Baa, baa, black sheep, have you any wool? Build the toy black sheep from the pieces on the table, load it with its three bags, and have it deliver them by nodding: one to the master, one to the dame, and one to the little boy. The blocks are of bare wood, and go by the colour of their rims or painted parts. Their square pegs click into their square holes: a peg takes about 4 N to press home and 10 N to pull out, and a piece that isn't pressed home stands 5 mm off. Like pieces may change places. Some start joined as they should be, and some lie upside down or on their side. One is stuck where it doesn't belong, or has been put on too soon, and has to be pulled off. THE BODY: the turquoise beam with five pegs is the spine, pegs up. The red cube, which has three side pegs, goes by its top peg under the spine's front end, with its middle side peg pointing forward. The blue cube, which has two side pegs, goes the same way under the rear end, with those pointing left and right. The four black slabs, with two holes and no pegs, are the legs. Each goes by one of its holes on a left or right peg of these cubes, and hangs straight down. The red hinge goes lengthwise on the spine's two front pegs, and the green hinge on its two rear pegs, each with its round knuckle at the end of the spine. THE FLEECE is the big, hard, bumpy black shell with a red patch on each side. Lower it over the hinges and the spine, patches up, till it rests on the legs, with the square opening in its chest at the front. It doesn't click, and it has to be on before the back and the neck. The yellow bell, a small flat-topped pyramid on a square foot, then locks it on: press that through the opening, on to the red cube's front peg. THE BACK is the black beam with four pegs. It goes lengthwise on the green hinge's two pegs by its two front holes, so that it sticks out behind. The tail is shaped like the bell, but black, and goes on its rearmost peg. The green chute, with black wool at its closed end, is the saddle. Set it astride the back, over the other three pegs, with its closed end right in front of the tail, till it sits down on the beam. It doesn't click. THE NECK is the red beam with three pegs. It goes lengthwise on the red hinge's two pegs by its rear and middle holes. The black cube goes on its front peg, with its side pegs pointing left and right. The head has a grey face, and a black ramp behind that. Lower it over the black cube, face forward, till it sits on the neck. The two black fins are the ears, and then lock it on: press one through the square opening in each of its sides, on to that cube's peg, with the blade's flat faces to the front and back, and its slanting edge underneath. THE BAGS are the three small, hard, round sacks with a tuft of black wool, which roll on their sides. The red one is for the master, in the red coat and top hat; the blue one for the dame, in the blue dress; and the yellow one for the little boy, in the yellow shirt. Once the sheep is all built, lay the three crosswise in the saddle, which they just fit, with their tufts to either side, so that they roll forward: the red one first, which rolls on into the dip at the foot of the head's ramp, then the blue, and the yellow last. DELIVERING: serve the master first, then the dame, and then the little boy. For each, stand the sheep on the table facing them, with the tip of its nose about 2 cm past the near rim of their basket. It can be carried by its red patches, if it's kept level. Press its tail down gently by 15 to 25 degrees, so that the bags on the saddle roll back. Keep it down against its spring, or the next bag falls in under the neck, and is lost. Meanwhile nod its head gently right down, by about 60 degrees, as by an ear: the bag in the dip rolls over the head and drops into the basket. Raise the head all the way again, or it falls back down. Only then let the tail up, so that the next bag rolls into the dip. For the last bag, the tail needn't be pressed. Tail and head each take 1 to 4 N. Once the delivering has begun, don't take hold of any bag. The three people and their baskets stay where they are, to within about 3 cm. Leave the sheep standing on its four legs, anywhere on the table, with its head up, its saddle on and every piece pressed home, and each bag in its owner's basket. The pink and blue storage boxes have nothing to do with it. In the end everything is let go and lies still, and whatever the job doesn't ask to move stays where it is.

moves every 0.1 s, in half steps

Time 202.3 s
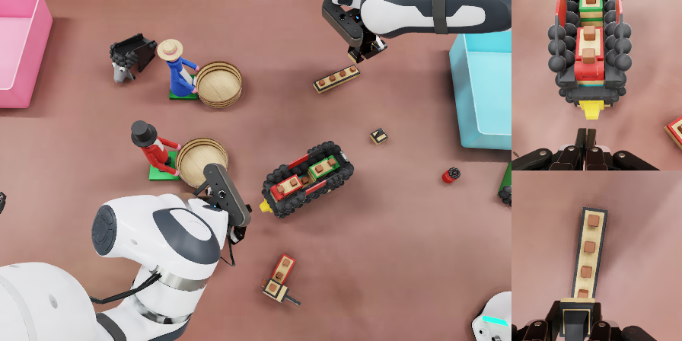C569 R560704405501600500446500584031e620592313 L490701303552580530547503412001e413567233

R508520503502522501490
R497524501502518501490
R492524502502516501490
R491522506502514501490
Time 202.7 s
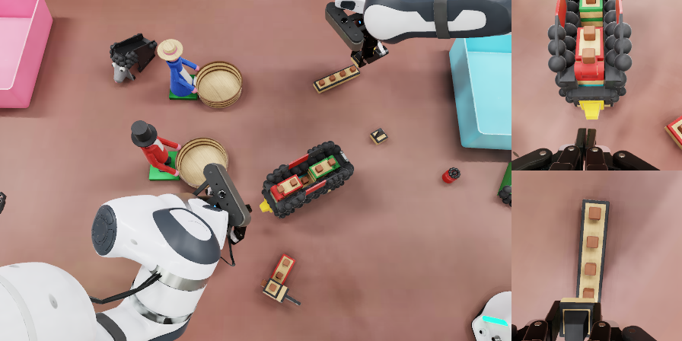C569 R562707404501600500451501587031e621592313 L490701303552580530547503412001e413567233

R489522509502514501490
R488522511502514501490
R487522513502512501490
R487524513503510502490
